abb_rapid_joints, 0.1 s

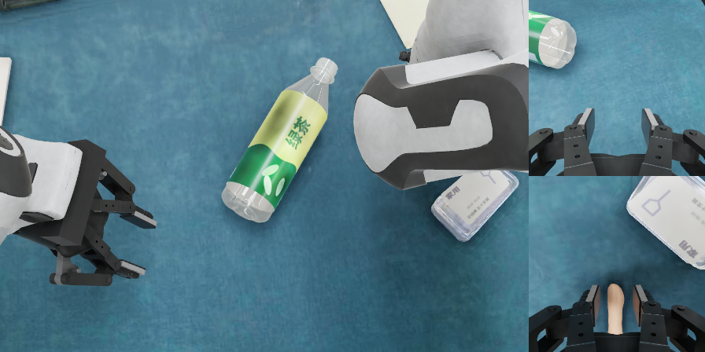R joints 3 19 4 -137 -3 156 67, 492 -186 34, -1 0 -100, -98 22 1, 32. L joints -18 7 15 -151 -56 134 104, 366 143 64, -13 -56 -82, -97 22 1, 45. Camera 156 14 838, 34 -2 -94, -5 -100 0
T_ROB_R: MoveAbsJ [3.0,19.0,4.0,-137.4,-2.9,156.0,66.9], vmax, fine, tool0;
T_ROB_R: g_MoveTo 31.8;
T_ROB_L: MoveAbsJ [-17.7,7.0,15.4,-150.8,-55.6,134.1,103.6], vmax, fine, tool0;
T_ROB_L: g_MoveTo 44.7;

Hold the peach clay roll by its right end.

T_ROB_R: MoveAbsJ [3.1,20.6,3.8,-137.0,-3.1,157.2,67.1], vmax, fine, tool0;
T_ROB_R: g_MoveTo 24.8;
T_ROB_L: g_MoveTo 44.4;
